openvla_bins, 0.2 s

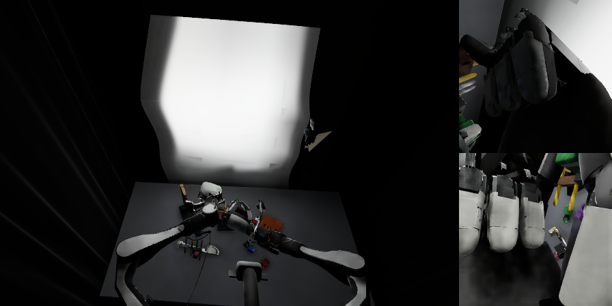R 36 229 1085, -15 -31 94, 96 17 21, 17, tips 32 95 73, 33 52 79, 25 75 10, 40 75 -2, 55 74 -17. L -88 249 1111, 33 62 71, -4 -74 67, 19, tips 35 -95 68, 35 -49 70, 16 -73 11, 30 -72 -4, 44 -72 -18. Camera 1166, 3 -68 -73

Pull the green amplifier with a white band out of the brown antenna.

127 128 128 128 128 128 22 128 128 128 128 128 128 128 128 128 128 128 128 128 128 128 128 128 128 128 128 128 16 128 128 128 128 128 128 128 128 128 128 128 128 128 128 128
